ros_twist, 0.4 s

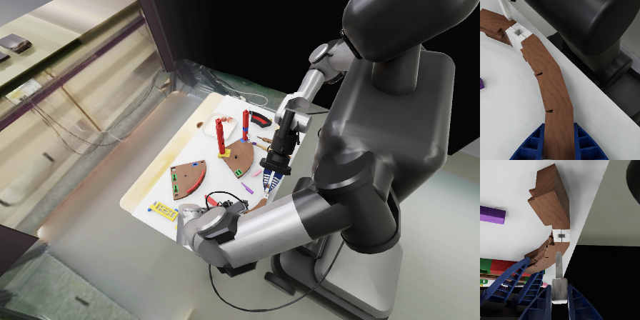R 175 71 94, -5 63 -78, -100 -10 -1, 12. L 209 184 22, -50 -59 -63, -77 64 0, 22. Camera 104 436 910, 24 -45 -86, -88 -47 0

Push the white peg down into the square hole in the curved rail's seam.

right_twist: {linear: {x: -0.004, y: 0.001, z: -0.022}, angular: {x: 0.00, y: 0.02, z: 0.02}}
right_gripper: {position: 0.000}
left_twist: {linear: {x: 0.000, y: 0.000, z: 0.000}, angular: {x: 0.00, y: 0.00, z: 0.00}}
left_gripper: {position: 0.000}
